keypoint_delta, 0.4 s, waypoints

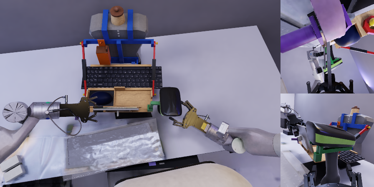R 146 727 233, -86 -17 48, 51 -16 85, 68. L -148 668 222, 90 39 16, 0 -37 93, 7. Camera 848, 0 92 39, 100 0 0

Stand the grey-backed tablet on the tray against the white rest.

R500500500498501496502499504 L501506502500503492500497505
